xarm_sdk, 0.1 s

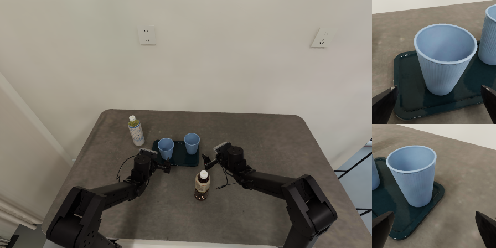R 447 -66 108, 74 52 -43, 56 -83 -4, 89. L 411 189 97, 85 -24 -46, -26 -96 1, 89. Camera -57 40 840, 68 2 -73, 4 -100 0
right.set_servo_cartesian([446.6, -65.9, 108.0, -175.2, -64.6, 29.5])
right.set_gripper_position(850)
left.set_servo_cartesian([410.7, 188.7, 97.2, 179.0, -62.5, -14.3])
left.set_gripper_position(850)

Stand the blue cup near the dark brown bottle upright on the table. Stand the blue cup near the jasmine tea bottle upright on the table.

right.set_servo_cartesian([454.2, -46.9, 100.5, -177.3, -63.4, 32.9])
left.set_servo_cartesian([411.1, 186.3, 95.1, 179.2, -62.2, -15.1])
